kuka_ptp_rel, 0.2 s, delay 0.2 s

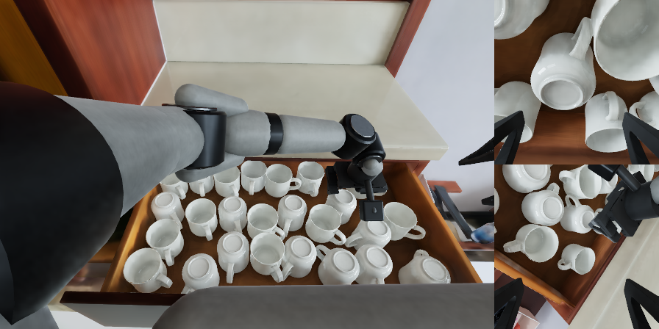R joints -54 96 -63 -88 -36 -67 -1, 356 -387 274, 28 58 -77, 55 56 62, 88. L joints -59 -10 -80 -71 -46 -10 -73, 449 -206 130, 23 -1 -97, -2 100 -1, 82. Torso joints 703. Base. Camera 64 57 624, 70 -2 -72, -1 -100 1

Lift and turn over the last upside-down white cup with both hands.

L: PTP_REL {A1 0.15, A2 -0.76, A3 -0.18, A4 0.32, A5 0.00, A6 0.00, A7 -0.10}
L: GRIP(83.9)
